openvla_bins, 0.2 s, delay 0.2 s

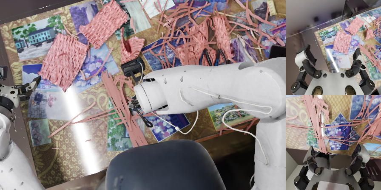R 18 6 1147, -8 4 100, 90 -42 9, 121. L -372 -62 1059, 10 -74 66, 99 11 -2, 121. Camera 1251, 0 -15 -99

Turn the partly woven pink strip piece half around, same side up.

119 152 132 121 132 125 255 128 128 128 128 128 128 255
